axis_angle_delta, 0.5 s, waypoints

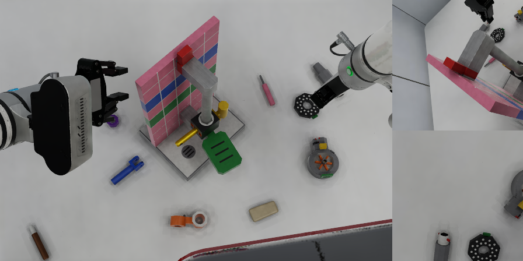R 410 -214 91, 21 8 -97, -53 84 -4, 14. L 410 118 236, 48 -57 -67, -75 14 -65, 30. Camera 100 55 831, 35 -6 -93, -16 -99 0

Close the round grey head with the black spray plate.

right position: 0.7 0.0 0.0; rotation: 0.23 -0.12 -0.97 4.5; gripper: 1.4
left position: 0.0 0.0 0.0; rotation: 0.81 0.05 0.59 0.1; gripper: 3.1
